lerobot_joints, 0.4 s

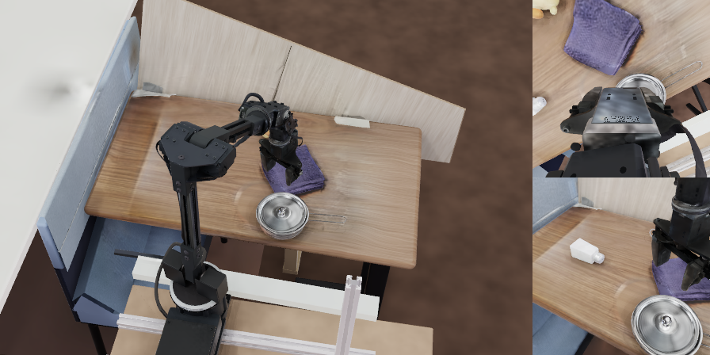R joints -19 5 26 -2 57 13, 267 -94 95, 2 -5 -100, -52 -85 3, 49. Camera -620 -240 1176, 62 12 -77, 19 -98 0
{"j1.pos": -18.9, "j2.pos": 5.3, "j3.pos": 26.2, "j4.pos": -1.7, "j5.pos": 57.2, "j6.pos": 13.2, "grip.pos": 88}

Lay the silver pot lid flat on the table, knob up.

{"j1.pos": -27.1, "j2.pos": 2.4, "j3.pos": 37.0, "j4.pos": 1.1, "j5.pos": 52.0, "j6.pos": 6.6, "grip.pos": 78}
